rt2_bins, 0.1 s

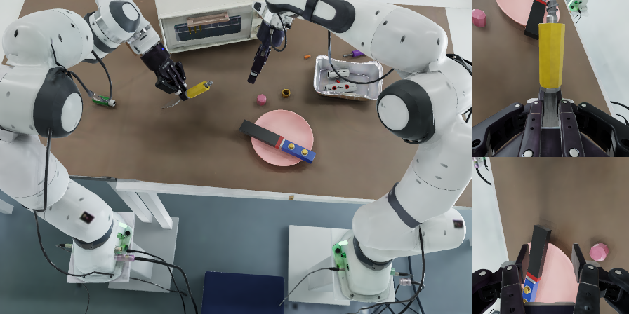R 443 -26 147, -52 30 -80, 80 -14 -58, 50. L 381 175 117, -48 -60 -64, -87 27 40, 17. Camera -223 -1 1111, 38 1 -92, 7 -100 2

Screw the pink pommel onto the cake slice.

0 128 127 125 131 119 139 111 128 128 128 128 128 128 255
